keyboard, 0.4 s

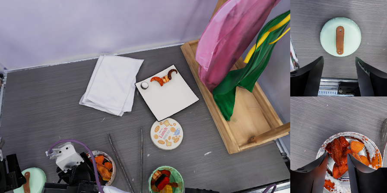R -207 686 52, -36 71 60, 85 -2 53, 37. L -428 667 10, -7 96 28, 96 -1 27, 57. Camera 769, 0 90 43, 100 0 0

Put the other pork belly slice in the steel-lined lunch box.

R> d13 r41 w31 i2 e7 j5 z14
